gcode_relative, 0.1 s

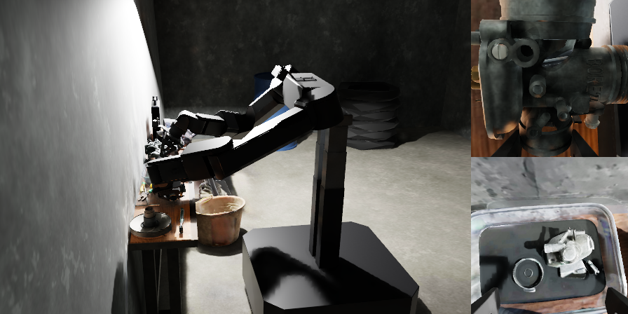R 639 -260 118, 55 -6 -83, -11 -99 -1, 69. L 610 37 42, -25 -45 -85, -97 7 25, 32. Base. Camera 622 1687 796, -14 -93 -34, -99 15 0

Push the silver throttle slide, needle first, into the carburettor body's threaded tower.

T1 G91 G1 X5.9 Y-5.4 Z-7.0 A0.0 B0.3 C0.2 S70.2
T2 G91 G1 X2.1 Y-0.1 Z-0.7 A1.9 B-2.3 C-0.3 S0.0
